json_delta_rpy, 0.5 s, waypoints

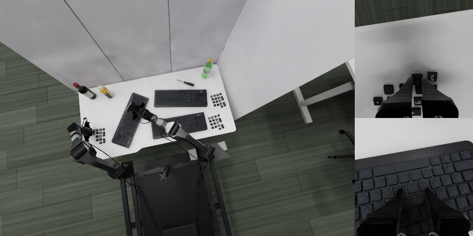R 427 166 25, 41 45 -79, 74 -67 1, 30. L 306 518 28, -3 0 -100, 100 -7 -3, 13. Camera 49 -102 1230, 20 -4 -98, -19 -98 0

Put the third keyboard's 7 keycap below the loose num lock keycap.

{"right": {"position": {"x": -5.1, "y": 0.1, "z": -12.9}, "rotation": {"roll": -0.9, "pitch": 1.0, "yaw": 0.2}, "grip": 0.32}, "left": {"position": {"x": 0.1, "y": -1.2, "z": -7.6}, "rotation": {"roll": 0.3, "pitch": -0.3, "yaw": 0.0}, "grip": 0.08}}
